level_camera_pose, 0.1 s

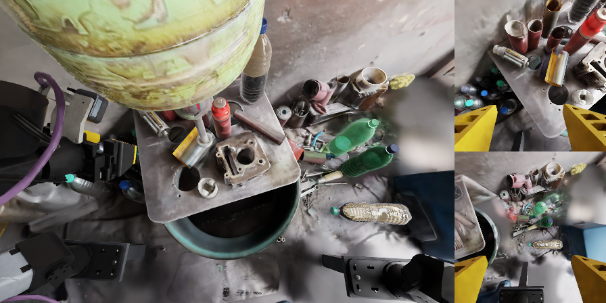R 408 231 183, 3 89 46, 100 0 -5, 93. L -234 343 163, 21 79 58, 95 -2 -32, 72. Camera 542, -3 92 38, 100 4 0
R602558296503589546600500495093 L441586291521579558595498468072

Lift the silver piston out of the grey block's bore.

L448589289526574562594495466072
